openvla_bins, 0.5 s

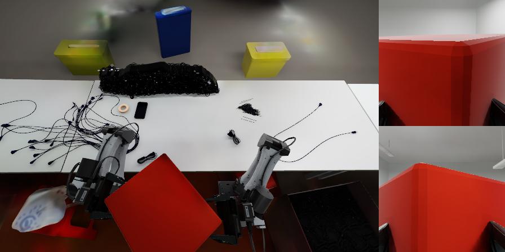R 52 255 464, -86 -22 -47, -4 -88 48, 82. L -196 220 496, 95 7 -29, -21 87 -46, 82. Camera 970, 2 -50 -87

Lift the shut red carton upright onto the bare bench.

137 106 110 133 137 117 205 133 100 111 130 121 134 207
